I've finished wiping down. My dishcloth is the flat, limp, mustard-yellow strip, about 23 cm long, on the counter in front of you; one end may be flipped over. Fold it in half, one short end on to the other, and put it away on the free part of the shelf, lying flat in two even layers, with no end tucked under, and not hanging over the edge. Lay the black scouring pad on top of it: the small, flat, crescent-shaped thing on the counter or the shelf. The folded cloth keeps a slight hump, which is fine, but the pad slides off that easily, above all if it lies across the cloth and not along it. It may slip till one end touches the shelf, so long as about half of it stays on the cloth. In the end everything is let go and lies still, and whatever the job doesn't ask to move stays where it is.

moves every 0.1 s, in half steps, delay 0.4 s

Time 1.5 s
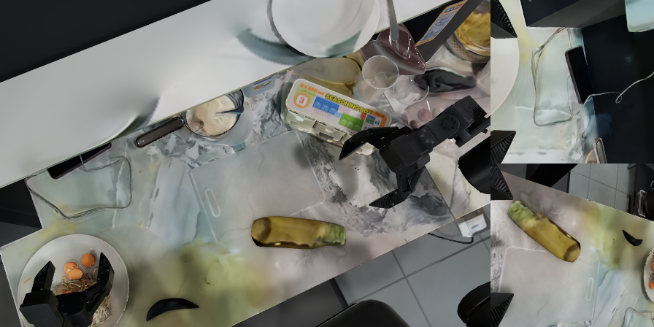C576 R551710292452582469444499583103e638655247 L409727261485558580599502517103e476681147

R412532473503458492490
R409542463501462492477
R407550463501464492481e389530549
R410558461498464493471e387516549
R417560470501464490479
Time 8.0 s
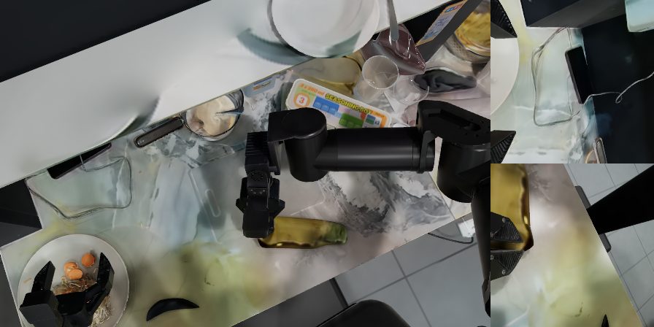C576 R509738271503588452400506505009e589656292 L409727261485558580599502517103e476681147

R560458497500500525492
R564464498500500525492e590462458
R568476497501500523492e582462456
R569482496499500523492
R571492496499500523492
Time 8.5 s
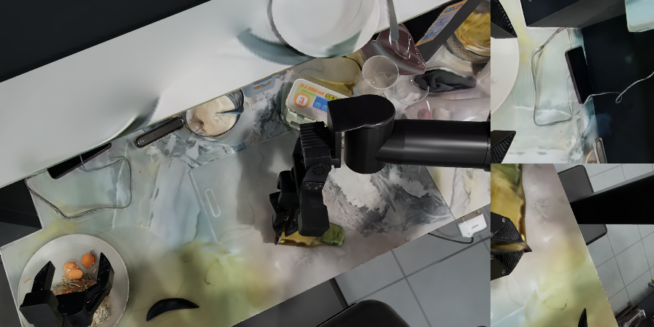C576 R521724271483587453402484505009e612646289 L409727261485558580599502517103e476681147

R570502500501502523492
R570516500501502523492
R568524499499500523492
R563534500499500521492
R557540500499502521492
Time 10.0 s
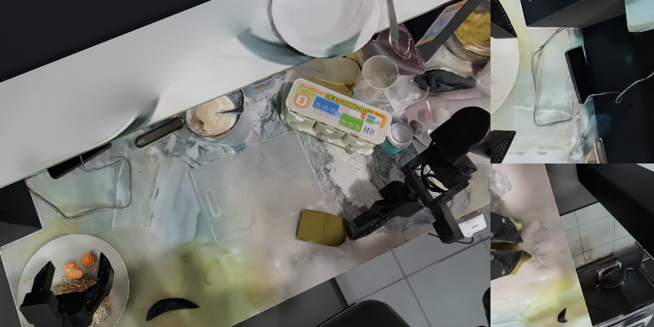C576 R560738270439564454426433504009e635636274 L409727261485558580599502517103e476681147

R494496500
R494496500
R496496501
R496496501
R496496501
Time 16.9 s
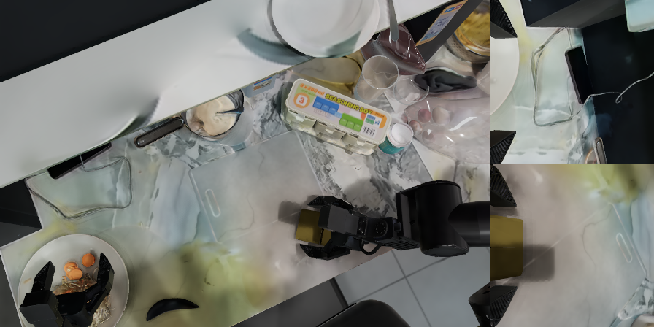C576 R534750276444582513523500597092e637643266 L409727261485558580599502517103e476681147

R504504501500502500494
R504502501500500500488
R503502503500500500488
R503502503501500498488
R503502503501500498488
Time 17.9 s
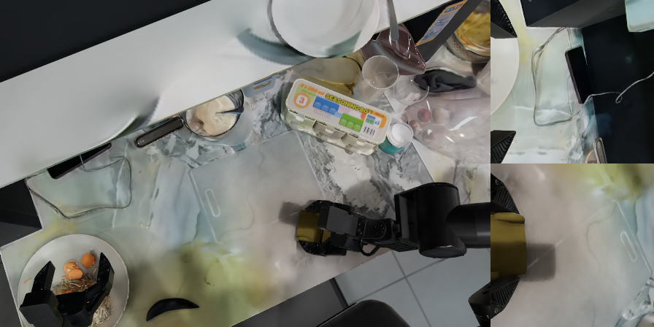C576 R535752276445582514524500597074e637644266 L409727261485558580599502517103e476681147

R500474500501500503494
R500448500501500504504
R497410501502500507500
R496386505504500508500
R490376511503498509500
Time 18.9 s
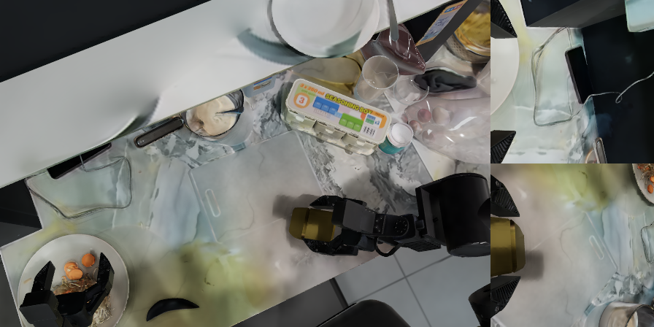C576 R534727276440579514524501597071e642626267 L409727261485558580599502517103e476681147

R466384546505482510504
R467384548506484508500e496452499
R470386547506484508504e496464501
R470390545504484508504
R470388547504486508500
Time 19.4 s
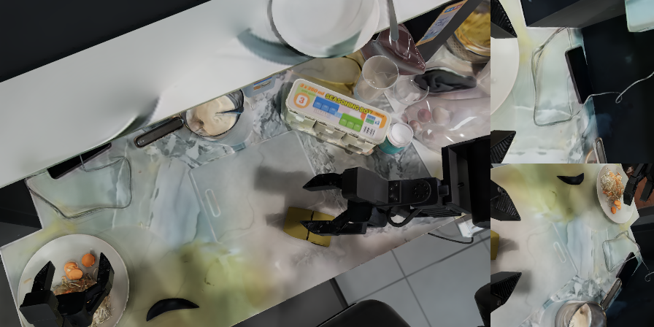C576 R527699283433574504510504599062e644609267 L409727261485558580599502517103e476681147

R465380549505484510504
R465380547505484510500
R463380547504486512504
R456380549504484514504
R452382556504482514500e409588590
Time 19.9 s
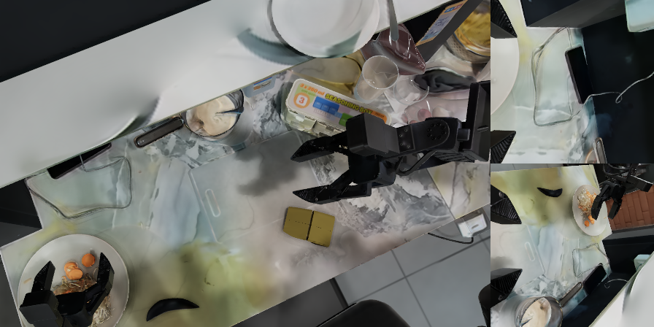C576 R520672291428570493495505600055e642607268 L409727261485558580599502517103e476681147

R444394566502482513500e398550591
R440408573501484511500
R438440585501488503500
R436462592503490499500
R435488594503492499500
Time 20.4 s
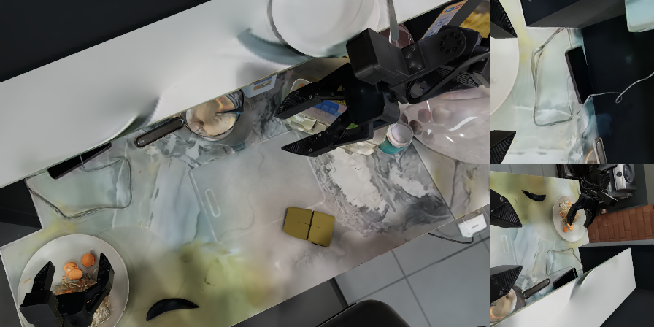C576 R511646304425564483480502598047e629627284 L409727261485558580599502517103e476681147

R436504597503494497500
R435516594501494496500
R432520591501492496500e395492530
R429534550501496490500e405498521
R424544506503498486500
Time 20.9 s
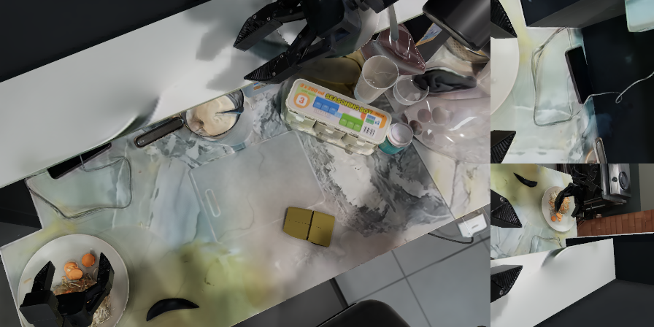C576 R497636327426564477470500596047e606626299 L409727261485558580599502517103e476681147

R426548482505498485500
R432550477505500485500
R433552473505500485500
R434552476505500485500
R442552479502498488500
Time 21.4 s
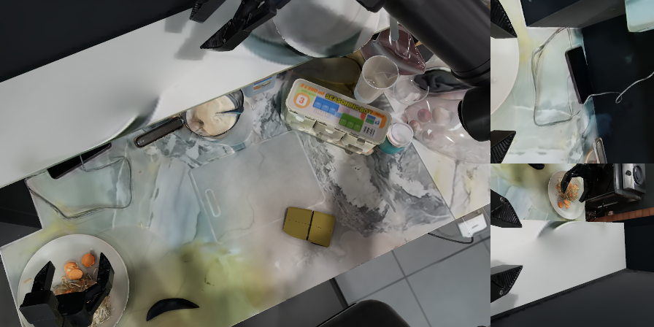C576 R481643340432569476467500594047e585624305 L409727261485558580599502517103e476681147

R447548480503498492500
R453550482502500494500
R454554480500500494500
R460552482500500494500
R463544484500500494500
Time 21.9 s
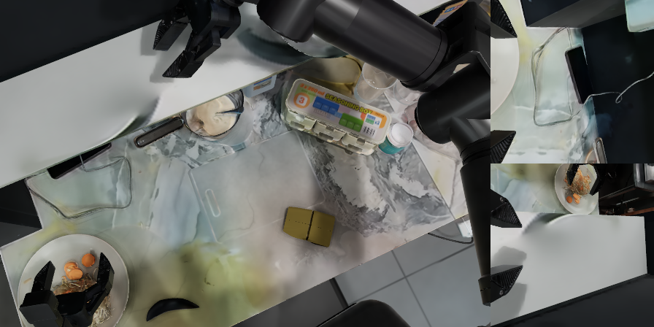C576 R464657335442579480467500594047e569624305 L409727261485558580599502517103e476681147

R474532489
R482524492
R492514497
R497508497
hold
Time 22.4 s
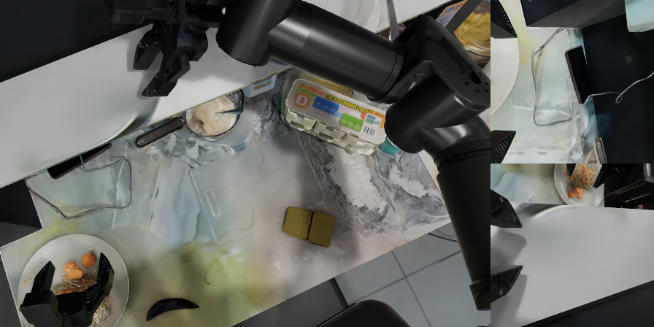C576 R453668331445582481467500594047e559627303 L409727261485558580599502517103e476681147

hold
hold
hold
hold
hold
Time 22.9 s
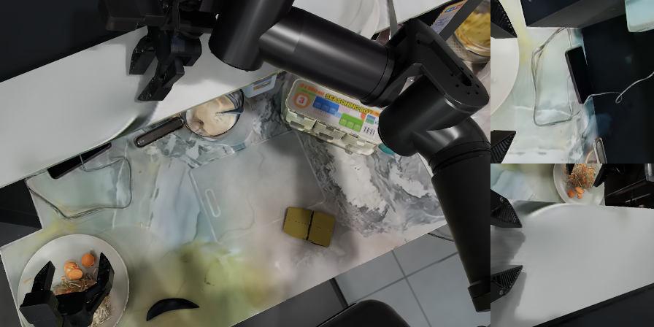C576 R452670330446582481467500594047e557627302 L409727261485558580599502517103e476681147

R503474499500500500514
R503450499500500500509
R532440475501502504511
R561448451499506508505
R584470437499508510500
R588484432499506510500
R591490429497506509500
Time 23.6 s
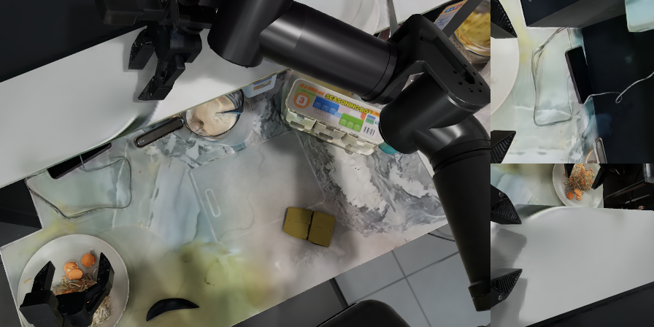C576 R452667330446582480467501594055e557625303 L409727261485558580599502517103e476681147

R590492431497508509500
R590500433499508510500
R590510433499508510500
R589530435497508509500
R588542439495510509500
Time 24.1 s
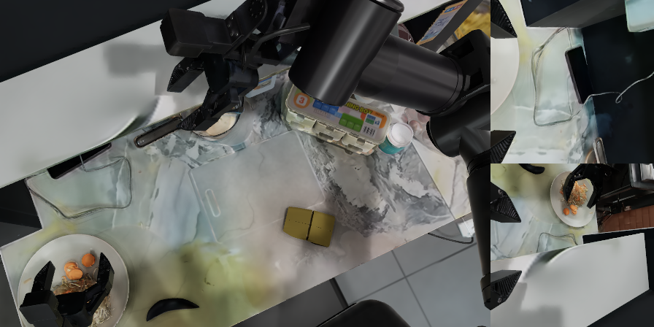C576 R473658313438577483474500596059e580636303 L409727261485558580599502517103e476681147

R585562446496514505506
R582570458499518502506
R573584457498516499509
R568592459497514497506
R565600463497514497508e611504389
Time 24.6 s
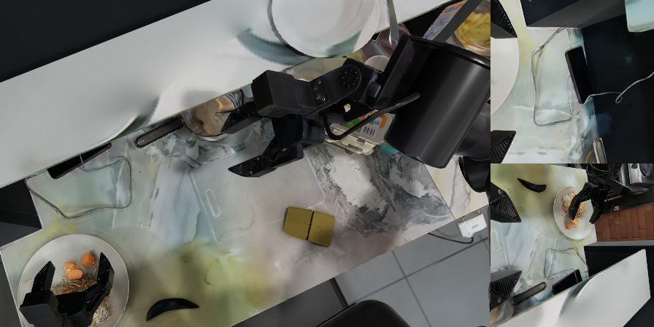C576 R494664298430571487482499598060e600652291 L409727261485558580599502517103e476681147

R561604463497514497505e614480386
R564610465495514496507
R561610461495512496505
R563612458493512496508
R561610457493512496506
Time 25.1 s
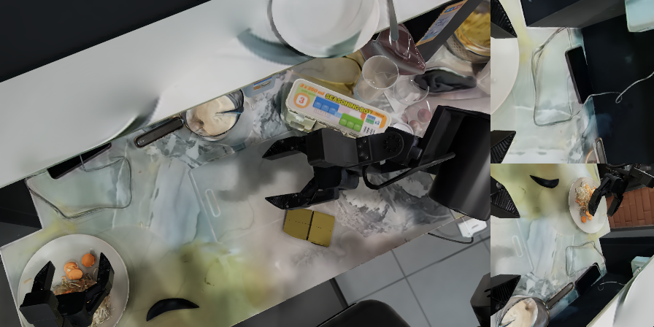C576 R508681291428569497494498600069e621662269 L409727261485558580599502517103e476681147

R562612459493514496508
R560610459493514496505
R559608461494514498507
R558606460494514498505
R554598463494512498507
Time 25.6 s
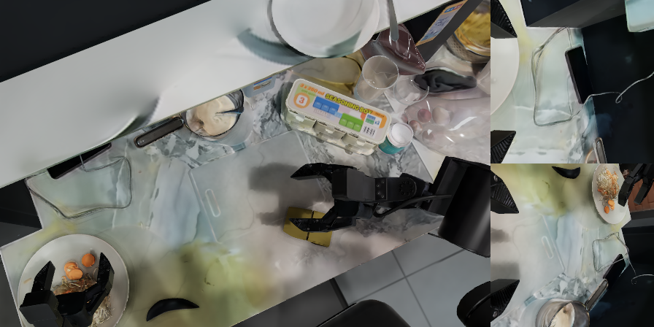C576 R523708285429570507507497600080e641653241 L409727261485558580599502517103e476681147

R546584469496512499505
R532560479496508499500
R522542484496506499500
R510518495e495506484
R504506495e496504488
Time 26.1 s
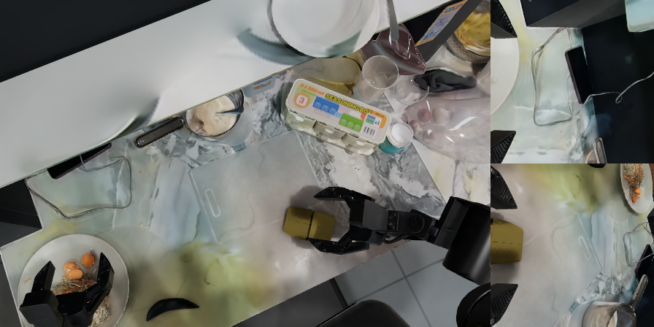C576 R536732278430570515519499598089e644648225 L409727261485558580599502517103e476681147

hold
hold
hold
hold
R498510499
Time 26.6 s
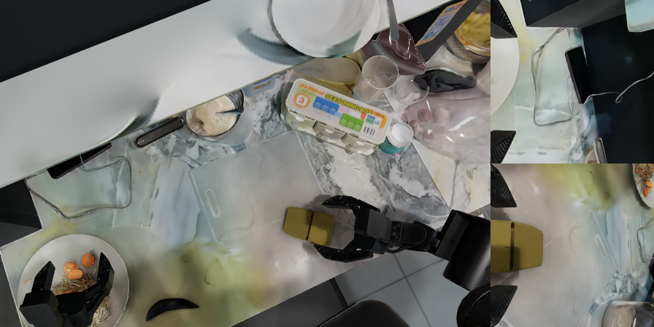C576 R540739275431571516523500597091e643649221 L409727261485558580599502517103e476681147

R498520499
R499522502
R499520504
R497518501500502500500
R497516501
R497510501
R499510504
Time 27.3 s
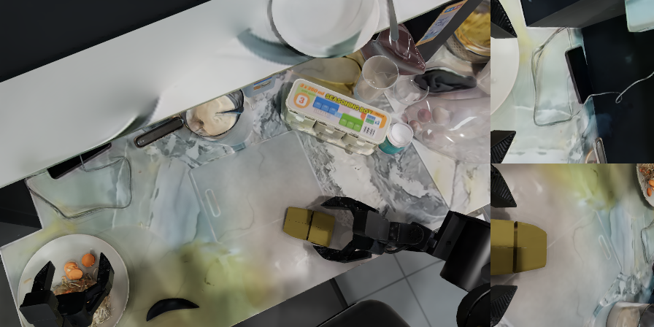C576 R540742275431571516523500597091e643651221 L409727261485558580599502517103e476681147

R499510504
R499512504502502501500
R497510501
R497510501
R499508504
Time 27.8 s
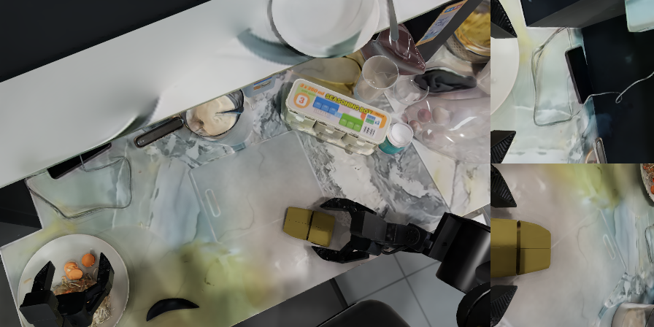C576 R540745275432571516523500597091e642652221 L409727261485558580599502517103e476681147

R499508504
R499508502
R499508502
R497508501500502500500
R497508501
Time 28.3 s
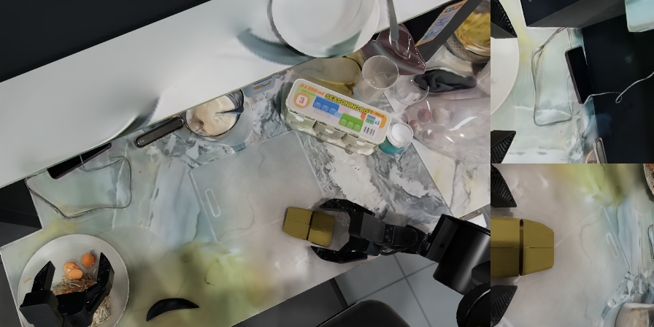C576 R540748275432571517524500597091e641654220 L409727261485558580599502517103e476681147

R499510502
R501510504
R499506504
R497502501499500502494
R497500501499500502494
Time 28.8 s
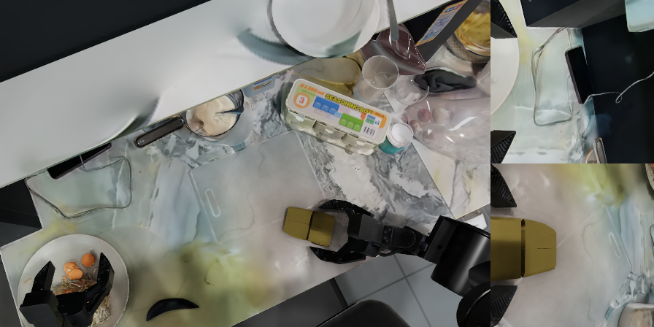C576 R539750275432571518525500597091e640655220 L409727261485558580599502517103e476681147

R499500502500500500488
R499500504500500500488
R499500504500500500488
R497500501500500500488
R500502500500500500488
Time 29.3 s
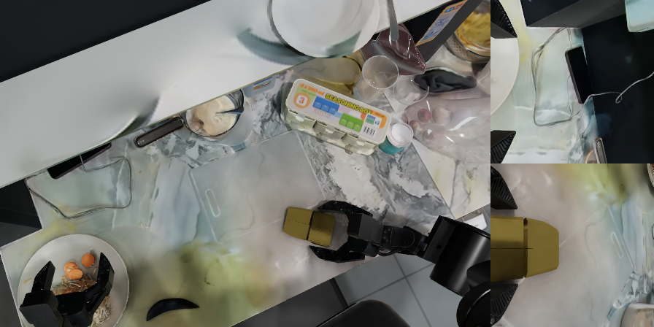C576 R540751275432571517525500597086e639656220 L409727261485558580599502517103e476681147

R500502500500500500488
R500502500500500500494
R502500501500500500494
R502500501500500500494
R500488500500500500504
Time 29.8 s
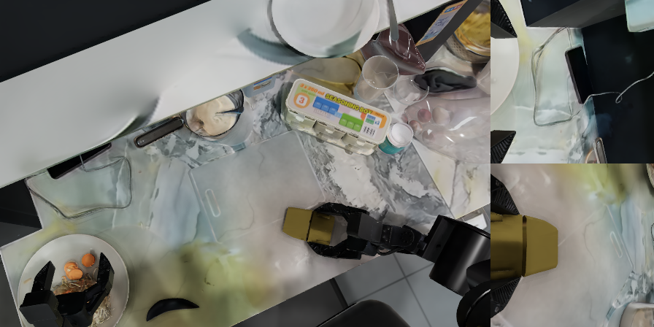C576 R539751275431571518525500597073e639656220 L409727261485558580599502517103e476681147

R501476498
R501468498
R501468498
R500468500
R498468499
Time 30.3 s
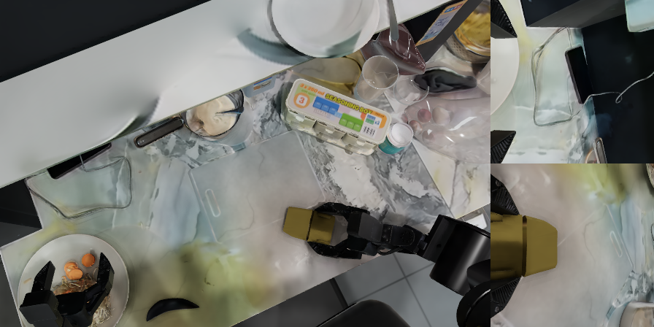C576 R539750276432571518525500597073e640655220 L409727261485558580599502517103e476681147

R498468499
R499478497
R501490498
hold
hold
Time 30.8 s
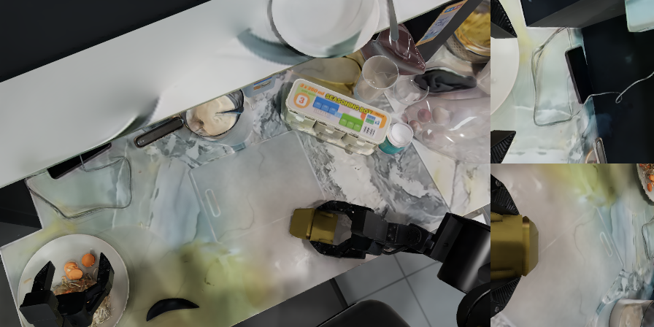C576 R539743276432571518525500597073e642652220 L409727261485558580599502517103e476681147

hold
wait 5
R497480501
R497462501
R500436500
R503422499
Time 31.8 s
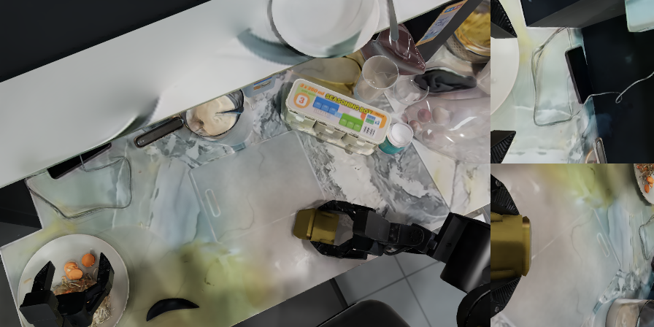C576 R539741275432571517525500597073e643650219 L409727261485558580599502517103e476681147

R500414500
R499416504
R492410512503496499500
R485404518503494499500e499502504
R475398530502488501500e496524537
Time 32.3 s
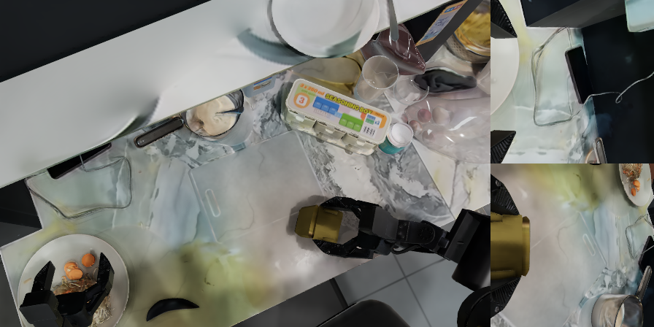C576 R539727276431571517525501597073e645645219 L409727261485558580599502517103e476681147

R465392543504484501500
R460390556508482501500
R456388561510480501500
R458388564510480501500
R459386566510482501500
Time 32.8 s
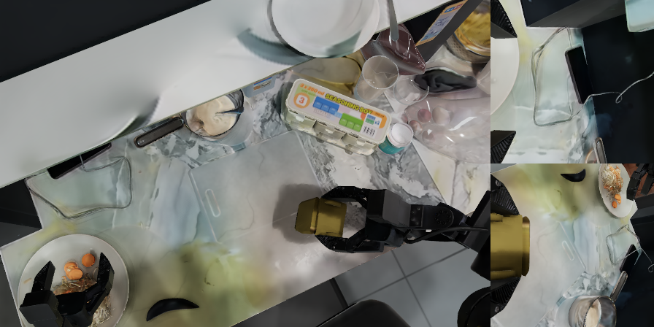C576 R536707276431571512520504598073e646642220 L409727261485558580599502517103e476681147

R459386566508484503500
R460388565508484503500e484396632
R460390563508484501500e493352609
R468406557507486498500
R481430544504492499500
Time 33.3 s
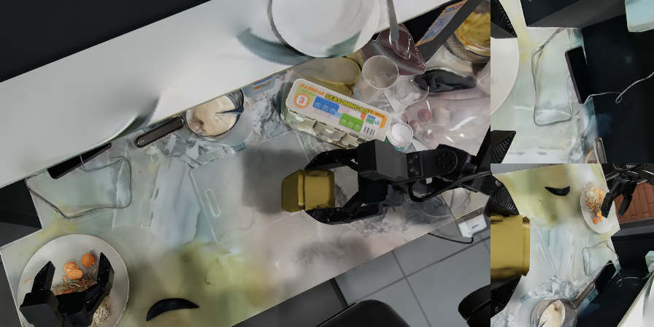C576 R526682285430571499503504600073e641649252 L409727261485558580599502517103e476681147

R472414541504488501500
R461396546504484501500
R456394544505482504500
R458402539505484504500
R473434525502490501500
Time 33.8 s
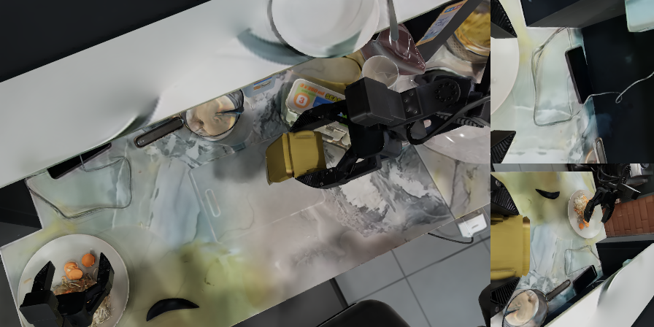C576 R518659297431571490488502599073e634627278 L409727261485558580599502517103e476681147

R480452516502494501500
R491476509e493476508
R496490505e504484499
R503498505
hold
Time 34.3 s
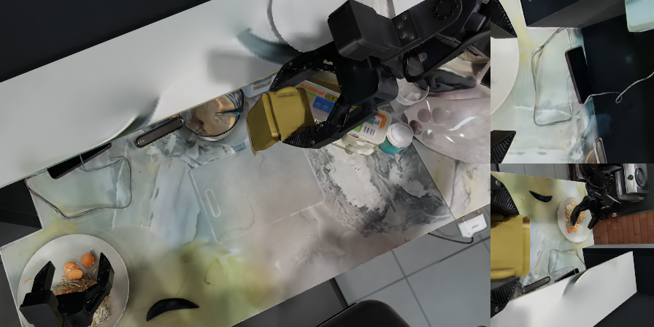C576 R510640305432571483476500597073e619625293 L409727261485558580599502517103e476681147

hold
hold
hold
R473500504
R449502506499498502500
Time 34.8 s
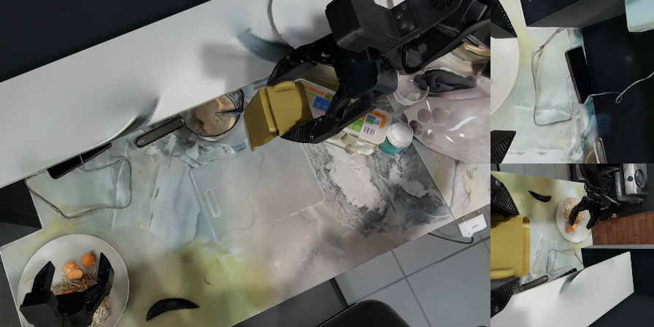C576 R509637306432571483475500597073e619622293 L409727261485558580599502517103e476681147

R417506504497494501500
R396508508
R387508505501494498500
R386506506501492498500e403482531
R386506506500492500500e406478523
R387508509
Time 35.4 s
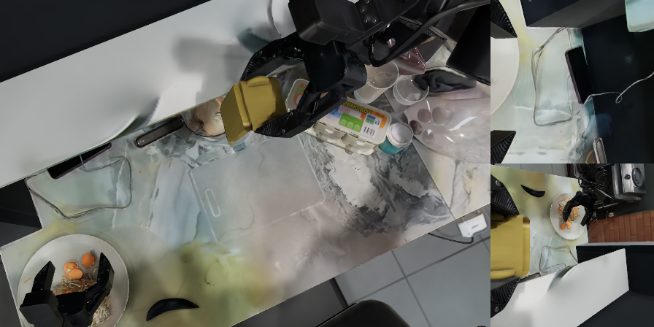C576 R500638308431570482475500597073e610623298 L409727261485558580599502517103e476681147

R388508507498496499500
R388508507498494499500
R388508507500494500500
R389508505501494498500
R389508505499494497500
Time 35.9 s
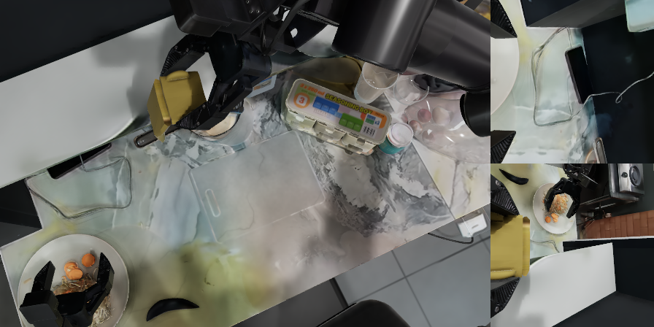C576 R469640311432571479470500595073e582621305 L409727261485558580599502517103e476681147

R386508508500494500500
R387510511
R391512512499496497500
R448526525
R505540542501498498500
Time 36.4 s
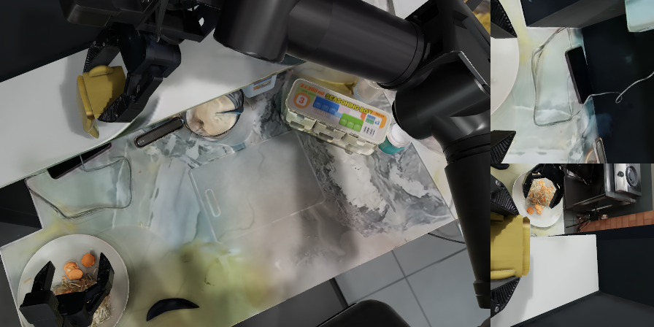C576 R440642313433570475465500594073e557615303 L409727261485558580599502517103e476681147

R557546551
R580548544
R585546535
R582548532
R573552527
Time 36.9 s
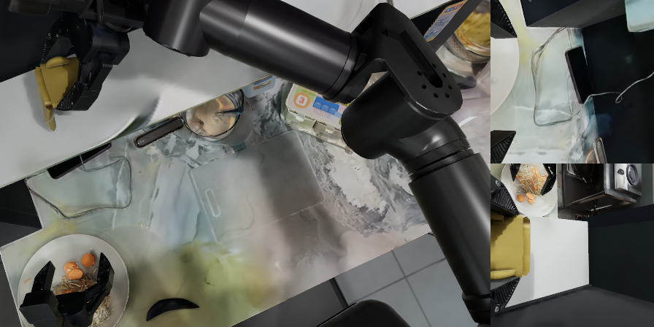C576 R427647320434571473462499592073e542613297 L409727261485558580599502517103e476681147

R568556523
R559558518
R554558516
R542550512
R535544509
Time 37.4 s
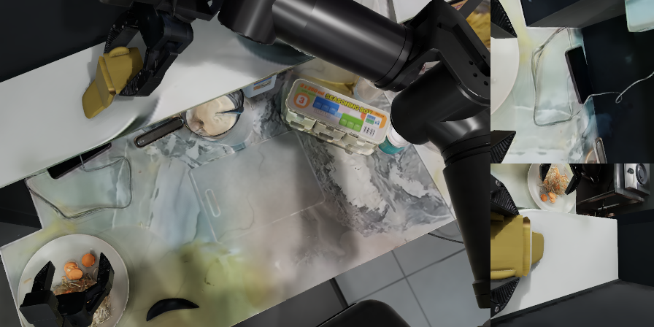C576 R445656328434571474462499593073e559620304 L409727261485558580599502517103e476681147

R522532505
R516524501
R509512499
R505508497
R501504496
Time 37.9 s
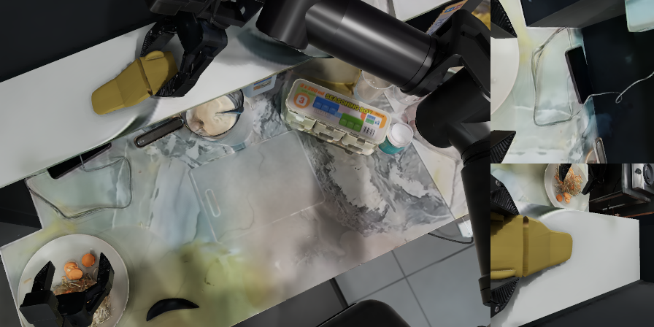C576 R457668333434571474462500593073e570627305 L409727261485558580599502517103e476681147

R501504496
R499504497
R499504497
R499502497
R501502498
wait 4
R500500500500500500521
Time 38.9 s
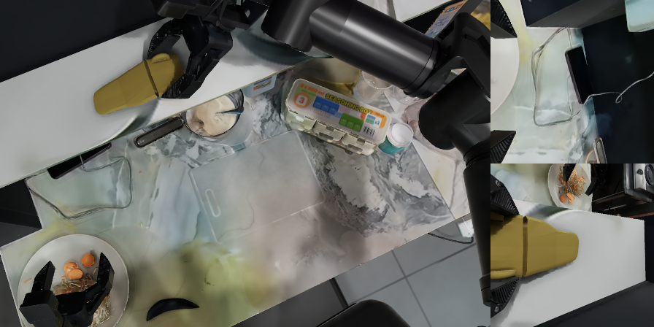C576 R459671333435571473462500593073e572628305 L409727261485558580599502517103e476681147

R500500500500500500521
R500500500500500500517
R500500500500500500507
hold
hold
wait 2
